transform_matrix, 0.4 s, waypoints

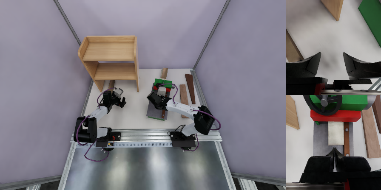R 277 -128 126, 76 -20 -61, -22 -97 5, 0. L 309 208 74, 66 -52 -54, -60 -80 4, 79. Camera -180 11 964, 52 1 -85, -1 -100 -1
right matrix: 0.609 -0.218 0.763 0.277 -0.093 -0.975 -0.204 -0.128 0.788 0.053 -0.613 0.126; gripper: 0.000
left matrix: 0.453 -0.597 0.663 0.309 -0.298 -0.802 -0.519 0.208 0.841 0.037 -0.540 0.074; gripper: 0.079

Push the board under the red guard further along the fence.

right matrix: 0.634 -0.191 0.749 0.274 -0.081 -0.980 -0.181 -0.127 0.769 0.054 -0.637 0.115
left matrix: 0.506 -0.122 0.854 0.331 -0.058 -0.992 -0.108 0.339 0.861 0.004 -0.509 0.066; gripper: 0.080
